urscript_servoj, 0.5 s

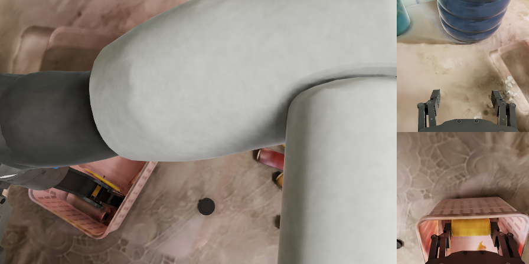R joints 90 -8 -115 -97 12 30 61, 229 99 27, 0 0 -100, 32 95 0, 55. L joints 75 33 -82 -125 -52 33 -53, 257 438 240, 74 -30 -60, -36 -93 1, 72. Camera 187 -178 692, 18 24 -95, 20 -96 -20
servoj([1.5766, -0.1419, -2.0047, -1.6883, 0.2040, 0.5212, 1.0631]) # right
rq_move(62) # right
servoj([1.3012, 0.5754, -1.4254, -2.1829, -0.9120, 0.5844, -0.9236]) # left
rq_move(0) # left

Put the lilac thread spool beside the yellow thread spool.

servoj([1.5524, -0.1424, -1.9941, -1.6871, 0.1731, 0.5444, 1.0853]) # right
rq_move(9) # right
